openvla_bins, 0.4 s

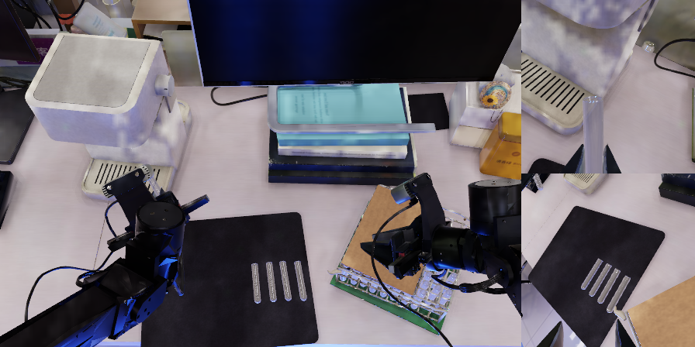R 167 102 738, -74 2 68, 65 -25 71, 31. L -166 37 826, -15 -52 84, 90 -43 -10, 10. Camera 866, -4 -54 -84

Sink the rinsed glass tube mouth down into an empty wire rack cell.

93 133 128 122 114 164 92 165 135 109 97 134 104 15
